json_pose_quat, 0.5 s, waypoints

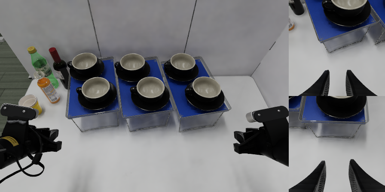R 232 -267 261, 65 15 -74, 23 -97 0, 29. L 231 272 267, 65 -13 -75, -20 -98 0, 21. Camera 1 8 732, 61 0 -79, 0 -100 0
{"right": {"position": [0.232, -0.267, 0.261], "rotation": [0.042, -0.927, -0.107, -0.356], "gripper": 0.029}, "left": {"position": [0.231, 0.272, 0.267], "rotation": [0.035, 0.930, -0.094, 0.354], "gripper": 0.021}}

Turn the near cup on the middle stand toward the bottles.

{"done": true}
